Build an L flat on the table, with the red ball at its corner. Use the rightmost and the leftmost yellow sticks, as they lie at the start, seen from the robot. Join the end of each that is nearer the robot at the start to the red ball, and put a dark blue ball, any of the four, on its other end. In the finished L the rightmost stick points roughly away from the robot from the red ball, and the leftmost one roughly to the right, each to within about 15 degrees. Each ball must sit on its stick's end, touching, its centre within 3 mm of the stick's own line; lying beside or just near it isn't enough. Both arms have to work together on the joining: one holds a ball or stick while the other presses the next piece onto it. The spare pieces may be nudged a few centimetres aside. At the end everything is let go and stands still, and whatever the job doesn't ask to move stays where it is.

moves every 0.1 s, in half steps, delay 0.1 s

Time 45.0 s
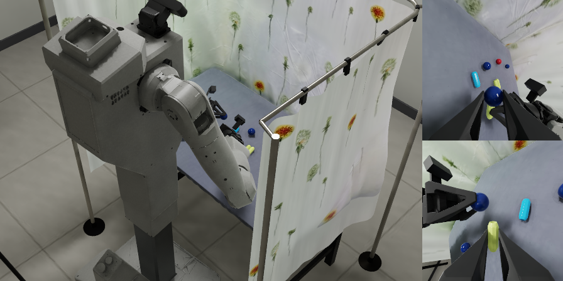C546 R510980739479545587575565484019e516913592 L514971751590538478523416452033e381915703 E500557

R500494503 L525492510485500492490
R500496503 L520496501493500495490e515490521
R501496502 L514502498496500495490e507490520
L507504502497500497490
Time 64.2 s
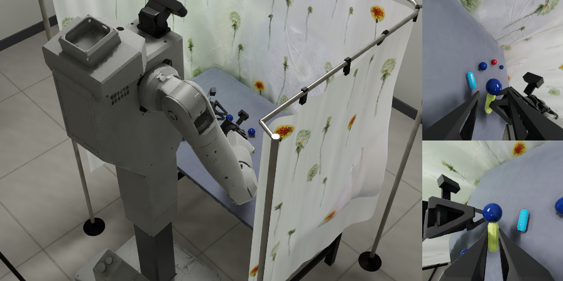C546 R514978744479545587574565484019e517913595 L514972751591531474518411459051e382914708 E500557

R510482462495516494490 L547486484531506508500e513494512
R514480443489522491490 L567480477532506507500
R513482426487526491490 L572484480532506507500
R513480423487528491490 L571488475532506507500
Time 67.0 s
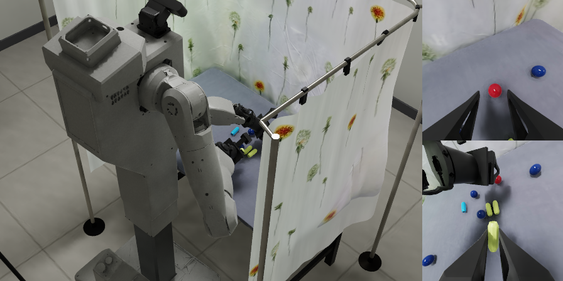C546 R529974697544565562557534425019e498910559 L569982731573567513519498402051e428910705 E500557

R497502500 L509506498
L506506498
L505500496
L503494497
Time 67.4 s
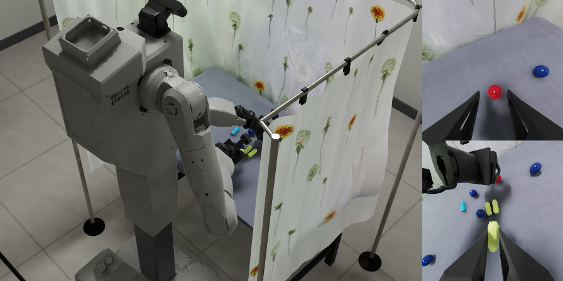C546 R529975697543565562557534425019e498910559 L569984731573568513520498402051e430910705 E500557

L502494499
L502496499
hold
L502496499
L502494499
L502496499
hold
L500496500
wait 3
L490484498501504502500
L480472496501510502500
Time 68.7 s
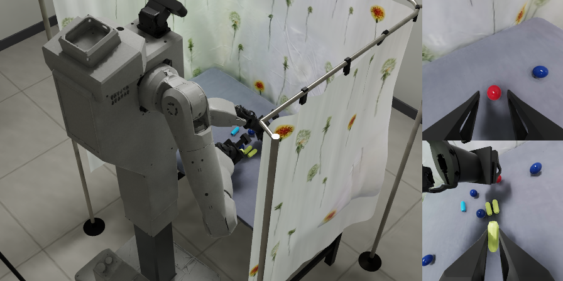C546 R528975697543565562557534425019e498910559 L570983731573567513519499402051e429910705 E500557

L458464494500518500500
L433468499500520500500
L434482507501516502500
L429496501503516503500
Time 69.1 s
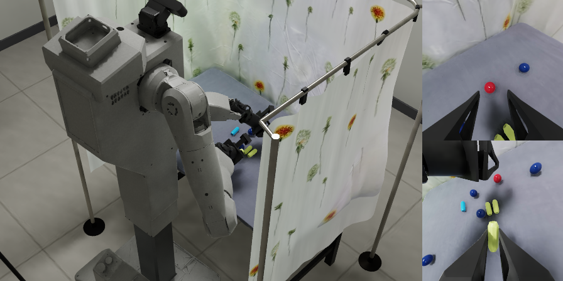C546 R528975697543565562557534425019e498910559 L564975728575566504506498400051e419910711 E500557

L427496492501518504500
L429490482498520501500
L424500492500520500500
L419510496501520502500
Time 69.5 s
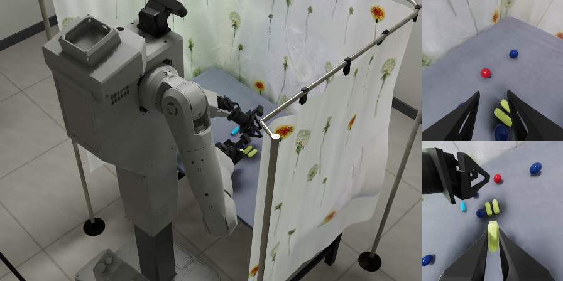C546 R528975697543565562557534425019e498910559 L552973725574566493493498400051e406909718 E500557

L422514496501520502500
L436520497501516502500
L455518497500512500500e464494505
L465516496500508500500e475498498
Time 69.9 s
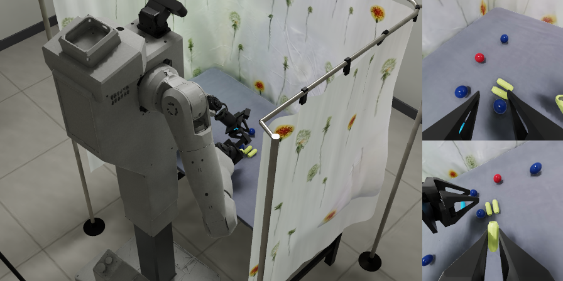C546 R528975697543565562557534425019e498910559 L538977724572568485480499402051e395907724 E500557

L472514490500506500500
L476510494500506500500
L480508499
L484508503
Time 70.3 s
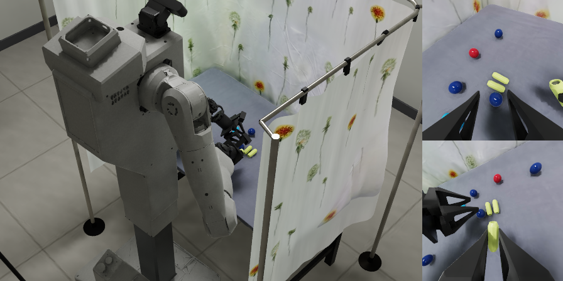C546 R528975697543565562557534425019e498910559 L534980722572567481475499403051e392907723 E500557

L489510499500502500500
L489512496
L487512498500502503500
L487512500
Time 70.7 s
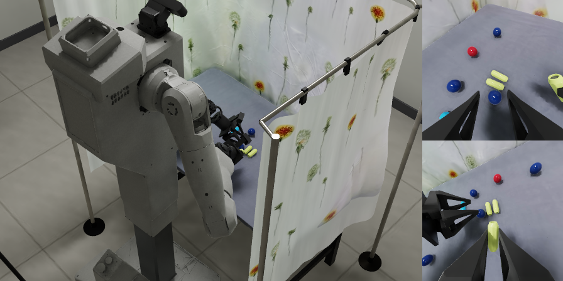C546 R528975697543565562557534425019e498910559 L533981722572567480474499404051e392907724 E500557

L490508501
L493504501
L494502500
L494500500
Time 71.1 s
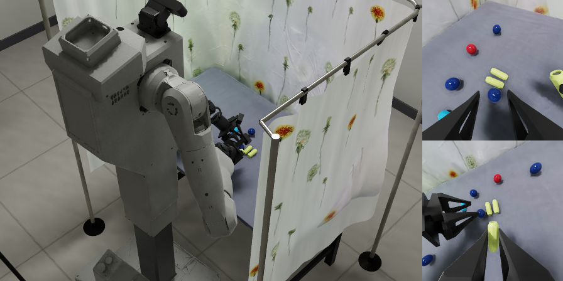C546 R528975697543565562557534425019e498910559 L532982722571567480474499404051e391907724 E500557

L496500501
hold
hold
hold
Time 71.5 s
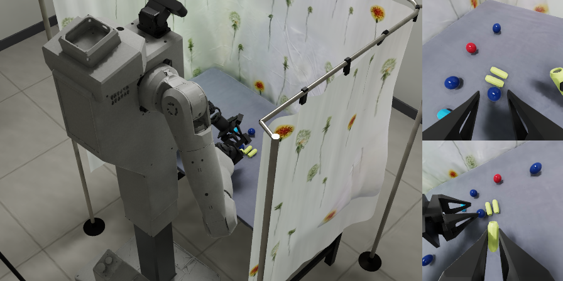C546 R528975697543565562557534425019e498910559 L531982722571567480474499404051e391907724 E500557

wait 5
L503504497
L505510496
L508522493
L511522491
L512516490
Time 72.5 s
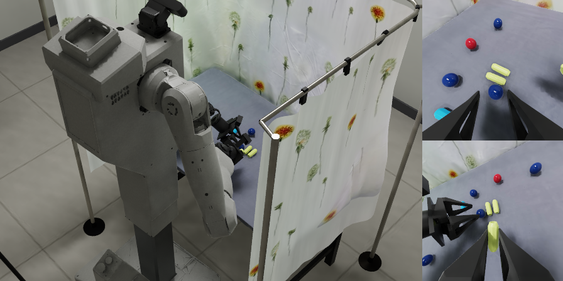C546 R528975697543565562557534425019e498910559 L531986722571568480474499403051e392908723 E500557

L509512492
L506512498
L503512497
L505510496
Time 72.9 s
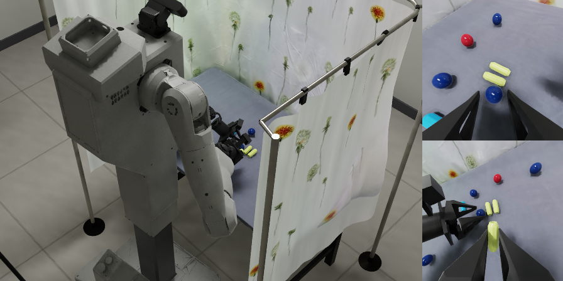C546 R528975697543565562557534425019e498910559 L531990722571568480474499403051e394909721 E500557

L506508495500502497468
L506508498500502497467
L503504497500500500480
L502502499498500501486
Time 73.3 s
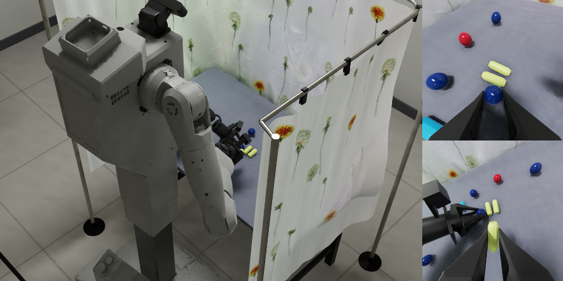C546 R528975697543565562557534425019e498910559 L532992721572567479473500404033e395909720 E500557

L502500499498500501486
L500500500500500500486
hold
hold
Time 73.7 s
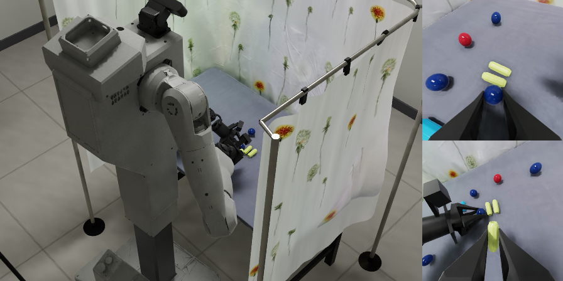C546 R528975697543565562557534425019e498910559 L532992721572566479472499404033e396909721 E500557

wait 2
L500486500
L500474500
L498456501493496501490
L501440504489494499490
R497496503 L499442514482488497490
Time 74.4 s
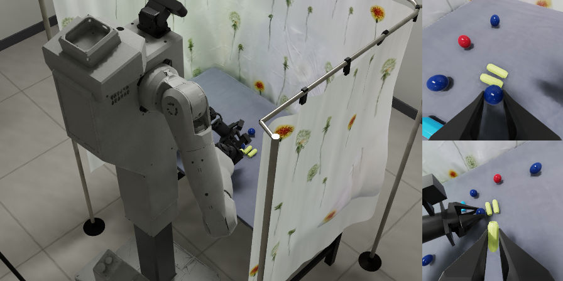C546 R528975697543565562557534425019e498910559 L532988720571567478474496403033e394909721 E500557

R497496505501496502490 L497448518475486495490
R486498520507488505490 L493458522468484496490
R478500532509482508490 L487468522466484498490
R473504545511476509490 L488470529468482496490
